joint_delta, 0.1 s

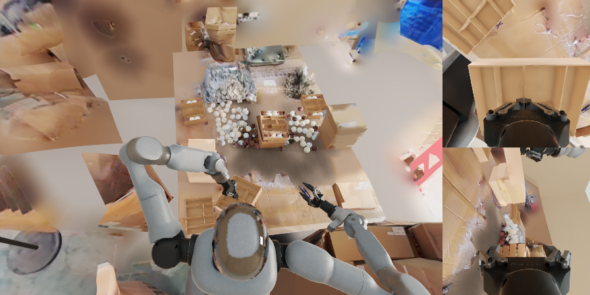R joints 29 -17 -105 103 -38 38 32, 371 -354 235, 69 69 -22, 24 7 97, 87. L joints 126 65 -64 -112 113 0 -34, 303 -23 203, -25 -45 -86, 87 -49 0, 2. Camera -108 40 1422, 51 3 -86, 7 -100 0

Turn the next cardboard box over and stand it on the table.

R500500500500500500500501 L521507501491469485551498
